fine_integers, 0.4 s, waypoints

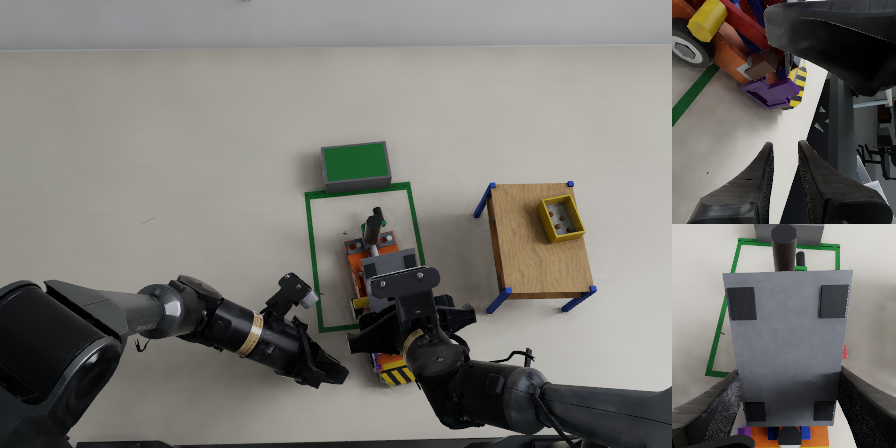R 213 -88 85, 58 13 -80, 22 -98 0, 76. L 136 2 57, -25 -78 -58, -54 -39 75, 21. Camera 3 3 850, 41 -1 -91, -2 -100 0
21264,-8832,8468,-29049,-3196,-9606,7550,13567,157,5734,20511,-7722,600,2107

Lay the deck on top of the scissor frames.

21178,-8881,8189,-29081,-3219,-9558,3439,13542,153,5726,20511,-7717,586,1984
